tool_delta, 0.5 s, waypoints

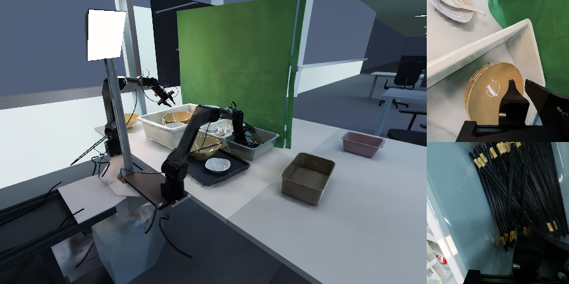R 169 534 1126, 18 96 20, 44 10 -89, 17. L -300 360 1495, 47 75 47, 78 -60 18, 24. Camera 572, 0 40 91, 100 -1 0

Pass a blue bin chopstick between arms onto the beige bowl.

R503500514500501501499 L500500500500500500501
